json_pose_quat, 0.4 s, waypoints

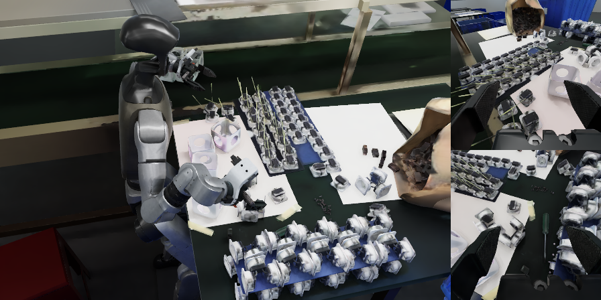R 229 -279 176, 74 31 -60, 36 -93 -3, 82. L 210 253 168, 78 -57 -26, -60 -80 -5, 82. Camera 21 -893 933, 16 71 -69, 98 -21 1
{"right": {"position": [0.229, -0.279, 0.176], "rotation": [0.096, -0.879, -0.158, -0.439], "gripper": 0.082}, "left": {"position": [0.210, 0.253, 0.168], "rotation": [0.177, 0.746, -0.266, 0.584], "gripper": 0.082}}

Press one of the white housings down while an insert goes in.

{"left": {"position": [0.250, 0.199, 0.140], "rotation": [0.205, 0.675, -0.498, 0.504]}}
